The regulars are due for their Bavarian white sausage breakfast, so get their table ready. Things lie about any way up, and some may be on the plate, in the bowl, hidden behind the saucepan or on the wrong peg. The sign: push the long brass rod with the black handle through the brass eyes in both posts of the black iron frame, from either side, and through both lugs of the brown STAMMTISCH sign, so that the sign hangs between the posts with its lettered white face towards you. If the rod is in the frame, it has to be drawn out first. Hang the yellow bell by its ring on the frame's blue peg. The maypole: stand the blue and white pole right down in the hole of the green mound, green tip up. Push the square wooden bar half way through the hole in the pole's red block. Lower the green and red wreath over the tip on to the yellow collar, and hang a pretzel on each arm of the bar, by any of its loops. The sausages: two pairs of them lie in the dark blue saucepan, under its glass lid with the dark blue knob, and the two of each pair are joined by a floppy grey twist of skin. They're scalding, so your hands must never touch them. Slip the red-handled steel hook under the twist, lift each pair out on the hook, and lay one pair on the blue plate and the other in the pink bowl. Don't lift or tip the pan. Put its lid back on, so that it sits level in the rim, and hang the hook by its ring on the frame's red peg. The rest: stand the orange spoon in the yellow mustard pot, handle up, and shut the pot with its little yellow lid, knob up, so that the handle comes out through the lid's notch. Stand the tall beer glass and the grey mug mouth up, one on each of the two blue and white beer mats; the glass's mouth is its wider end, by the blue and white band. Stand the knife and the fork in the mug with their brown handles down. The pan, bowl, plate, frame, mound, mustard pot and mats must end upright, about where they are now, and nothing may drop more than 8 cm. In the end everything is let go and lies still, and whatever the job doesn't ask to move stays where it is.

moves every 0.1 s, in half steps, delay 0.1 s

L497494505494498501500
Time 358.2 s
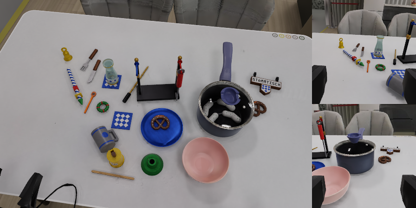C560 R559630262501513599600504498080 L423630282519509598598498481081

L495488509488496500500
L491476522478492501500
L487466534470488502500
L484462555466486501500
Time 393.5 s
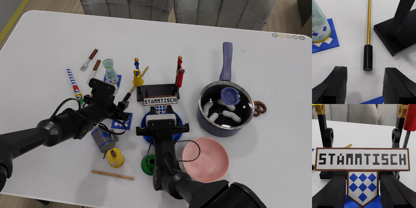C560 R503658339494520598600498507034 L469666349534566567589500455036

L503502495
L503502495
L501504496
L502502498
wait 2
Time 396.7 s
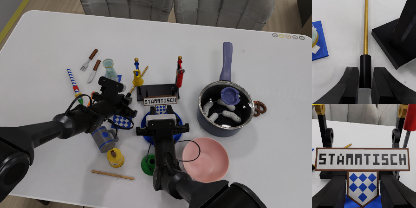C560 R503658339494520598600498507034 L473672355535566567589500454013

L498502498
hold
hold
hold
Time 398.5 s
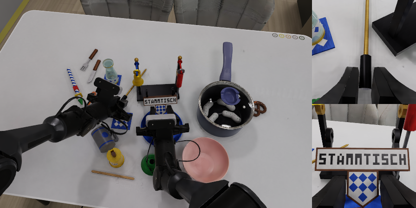C560 R503658339494520598600498507034 L469669351535567566586505450013

L454420505540532510490
L455420509540534510490
L456424515538534513490
L456428519538534513490
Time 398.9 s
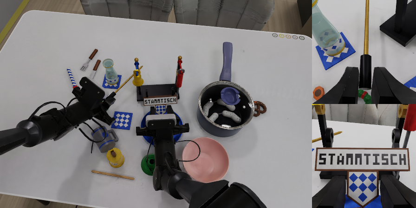C560 R503658339494520598600498507034 L460661350542559569574522436013

L457432521538534513490
L457436523540536512490
L457438523540536512490
L455440525540536512490
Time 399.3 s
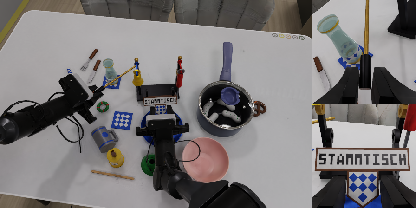C560 R503658339494520598600498507034 L452654351551551569557540428013

L452440529541534514490
L448446532541532514490
L448456532537530515490
L462466528527520508490
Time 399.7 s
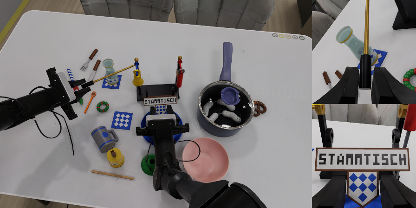C560 R503658339494520598600498507034 L443648353561544566535559427013

L465470523527520508490
L467472523528520510490
L473472522525516506490
L483474519523516507490
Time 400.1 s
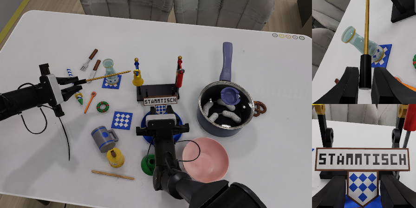C560 R503658339494520598600498507034 L439647354567542561520569431013

L490476518523518507490
L498476516523518507490
L502478516521516505490
L507478517514506500490
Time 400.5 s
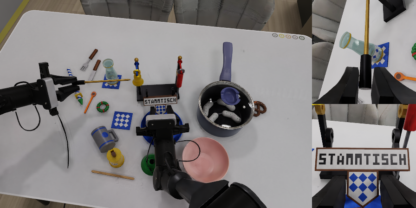C560 R503658339494520598600498507034 L438647354573542554502578437013

L509476519510498497490
L511476523507494493490
L511476523505492491490
L509476523505492491490
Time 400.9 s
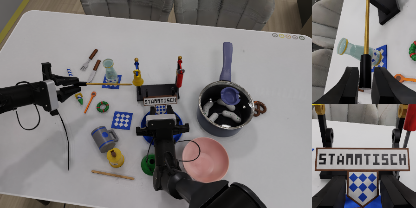C560 R503658339494520598600498507034 L439647353574542552497580440013

L508476525505490491490
L504476526505490491490
L500476526505490491490
L498476527505488491490
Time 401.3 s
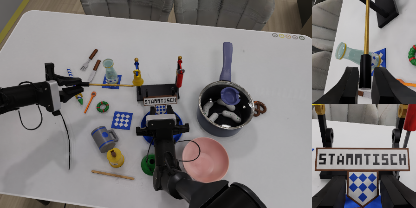C560 R503658339494520598600498507034 L441647353575543551496580440013

L496476527505488491490
L496476527505488491490
L498474527505488491490
L497476523505490491490
L498482516503494493490
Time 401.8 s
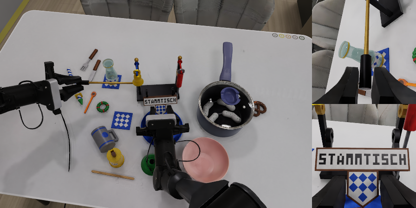C560 R503658339494520598600498507034 L441646354574541553499580440013

L498488510501496496490
L499494506
hold
hold
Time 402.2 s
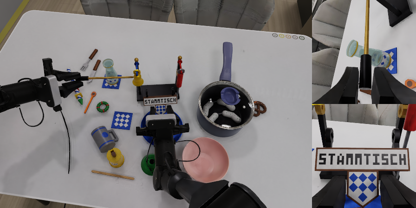C560 R503658339494520598600498507034 L441644356574539555501581441013

hold
hold
R498494516502500500490 L500500502502498500490
R495488533502500502490 L503496504
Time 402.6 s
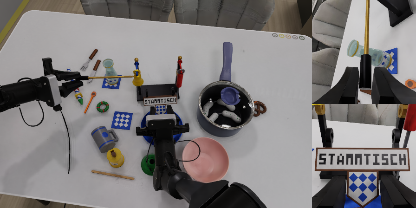C560 R503658339494519598600498507034 L441644356574539555502581441013

R493482546503500504490 L504498501
R492484544 L506500499
R491488536500498502490 L506500499
R491494524 L504500497
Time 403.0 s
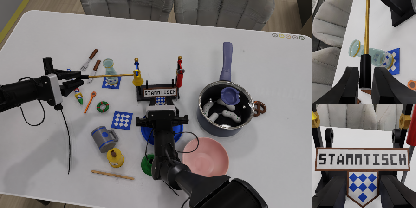C560 R503656346494517598600500506034 L441644357573538556503581441013

R490494518 L504500497
R492490515
R492486515500498502490 L504500497
R494484515 L506500497
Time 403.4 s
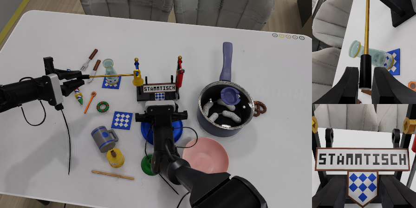C560 R502655349494517598600500506034 L442644357573538556503581442013

R496488511 L504500497
R494488511
R494488513
R493490509
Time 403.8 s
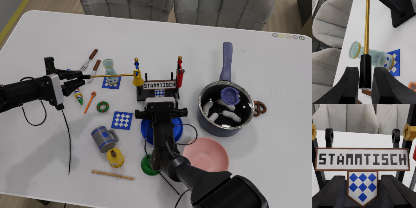C560 R502654351494516599600501506034 L442644357573538556503581442013

R495492505
R496496503
R496496503
R494494503
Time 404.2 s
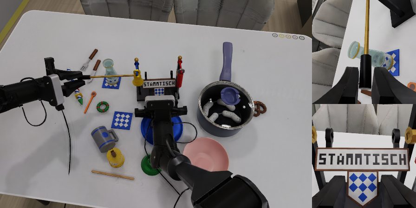C560 R502653352494516599600500506034 L442644357573538556502581442013

R494494503
R496496501
R498496500
R498496500
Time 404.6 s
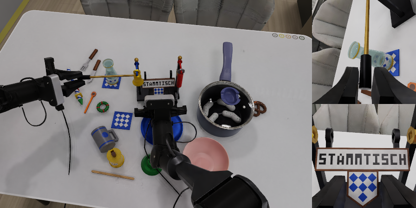C560 R501653352493517598600501507034 L442644357573538556502581442013

R500496500
R500496500
R500496500
R500496500
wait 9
R500498500 L500500500500498500490
R500498502
R500498502
hold
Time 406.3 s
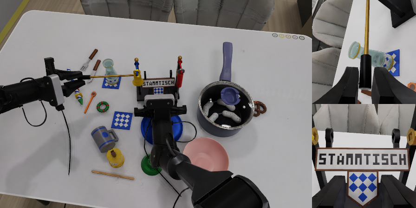C560 R501653352493517598600501507034 L442644357573538557503581442013

hold
hold
L500498502
hold
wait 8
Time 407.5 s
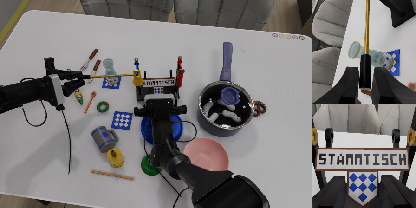C560 R501653352493517598600501507034 L442644357573538557503581442013

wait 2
L504498501
L508500503
L514500502
L516500502
L519498503
L523498503
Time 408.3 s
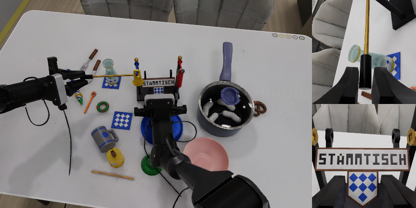C560 R501653352493517598600501507034 L445643357573538557502581442013

L527500504
L527500504
L531498506
L535498505
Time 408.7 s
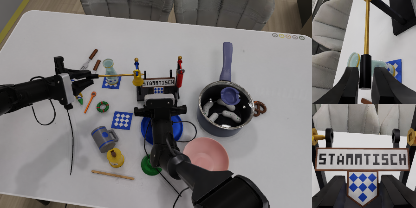C560 R501653352493517598600501507034 L449643358573538556503581441013

L541498506
L545500505
L547500505
L545500505
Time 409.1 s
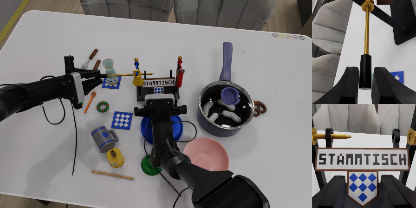C560 R501653352493517598600501507034 L457643358573539556503581441013

L531500506
L525500504
L523500505
L523500505
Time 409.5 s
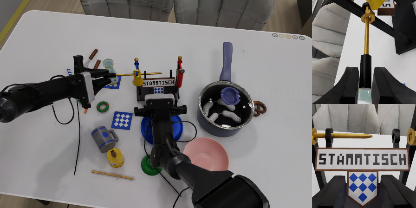C560 R501653352493517598600501507034 L462643358573539557503581441013

L521500503
L517500504
L517502504
L517502504
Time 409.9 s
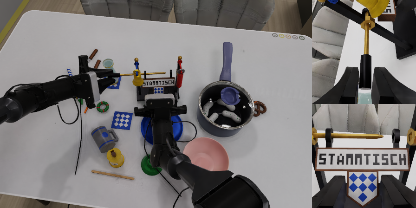C560 R501653352493517598600501507034 L465643358572539557503581441013

L516502502
L510502502
L506502501
L504502501
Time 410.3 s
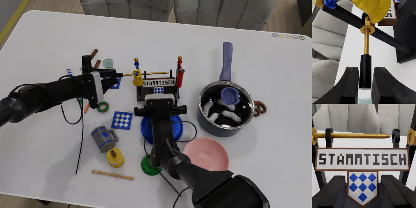C560 R501653352493517598600501507034 L467643359572539557503581441013

L502502502
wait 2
L502502502500502498490
L504502501500504498490
L508500501
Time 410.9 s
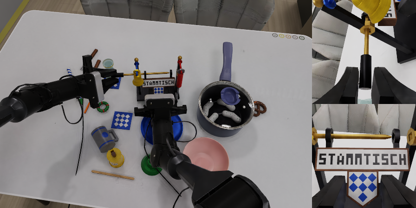C560 R501653352493517598600501507034 L468643359573539557503581442013

L512500500
L518500501
L520500501
L523500503
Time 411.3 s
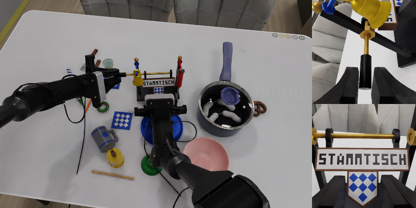C560 R501653352493517598600501507034 L470643359574538556502581442013

L527500502500498498490
L518500501
L516500502
L514500502
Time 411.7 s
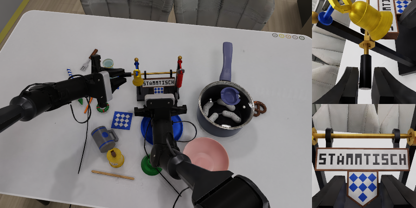C560 R501653352493517598600501507034 L474643359574537556503581442013

L514500502
L510500501
L510498501
L514498500
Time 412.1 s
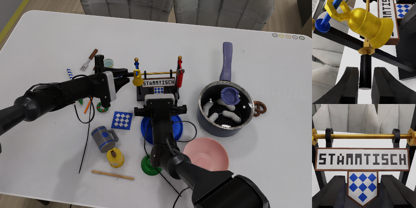C560 R501653352493517598600501507034 L476644359574537556504581442013

L512498500
L506500501
hold
hold
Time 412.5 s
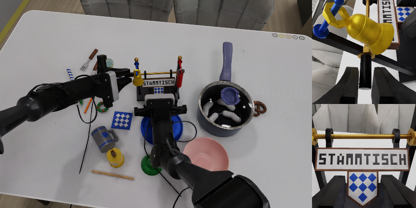C560 R501653352493517598600501507034 L478644360573537557504581442013

hold
R500500498500500500516 L500500500500500502516
R500500498500500500516 L500500500500500502516
R500500500500500500513 L500500500500500500511
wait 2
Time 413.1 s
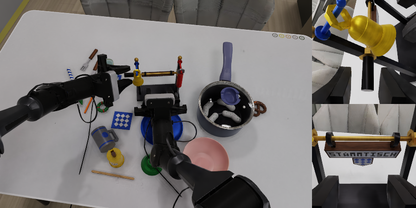C560 R501652352493517598600501507048 L478643360574537557504582442027

hold
hold
hold
R502500484 L486498490
